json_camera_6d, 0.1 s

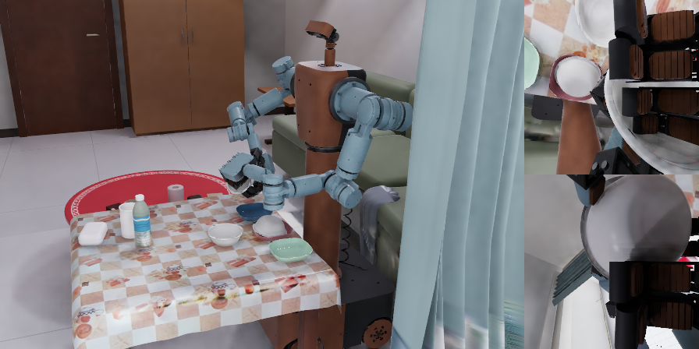R -83 4 1907, -69 -23 -68, -50 -52 69, 104, tips -74 -52 120, -104 -170 115, -79 -181 111, -14 -81 59, 5 -92 53. L -39 5 1880, 50 63 59, -78 3 63, 1, tips -72 85 97, -67 101 100, -38 88 77, -12 82 61, 8 92 54. Camera 894, 0 -94 -34
{"right": {"position": [-0.083, 0.004, 1.907], "rotation": [0.515, -0.823, -0.240, -0.504, -0.517, 0.692], "gripper": 0.104, "thumb": [-0.074, -0.052, 0.120], "index": [-0.104, -0.170, 0.115], "middle": [-0.079, -0.181, 0.111], "ring": [-0.014, -0.081, 0.059], "little": [0.005, -0.092, 0.053]}, "left": {"position": [-0.039, 0.005, 1.880], "rotation": [-0.379, 0.773, -0.508, -0.779, 0.031, 0.627], "gripper": 0.001, "thumb": [-0.072, 0.085, 0.097], "index": [-0.067, 0.101, 0.100], "middle": [-0.038, 0.088, 0.077], "ring": [-0.012, 0.082, 0.061], "little": [0.008, 0.092, 0.054]}}

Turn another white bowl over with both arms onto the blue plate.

{"right": {"position": [-0.071, 0.004, 1.917], "rotation": [0.327, -0.861, -0.389, -0.556, -0.508, 0.657], "gripper": 0.057, "thumb": [-0.073, -0.051, 0.120], "index": [-0.104, -0.169, 0.115], "middle": [-0.079, -0.180, 0.112], "ring": [-0.014, -0.081, 0.060], "little": [0.005, -0.092, 0.053]}, "left": {"position": [-0.029, 0.004, 1.889], "rotation": [-0.248, 0.899, -0.361, -0.722, 0.077, 0.688], "gripper": 0.000, "thumb": [-0.072, 0.086, 0.097], "index": [-0.067, 0.102, 0.100], "middle": [-0.038, 0.088, 0.077], "ring": [-0.012, 0.082, 0.061], "little": [0.008, 0.092, 0.054]}}
